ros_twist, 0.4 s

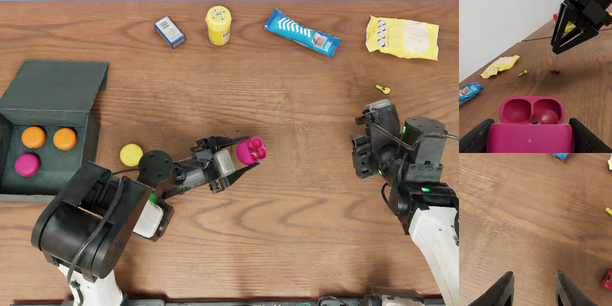R 336 -234 127, 72 18 -67, 30 -95 7, 29. L 298 -10 138, 37 -93 -2, -91 -35 -23, 49. Camera 31 31 906, 33 -1 -94, -1 -100 1

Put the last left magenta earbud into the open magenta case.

right_twist: {linear: {x: 0.035, y: -0.108, z: -0.077}, angular: {x: 0.08, y: -0.12, z: -1.06}}
right_gripper: {position: 0.030}
left_twist: {linear: {x: 0.000, y: 0.000, z: 0.000}, angular: {x: 0.00, y: 0.00, z: 0.00}}
left_gripper: {position: 0.038}
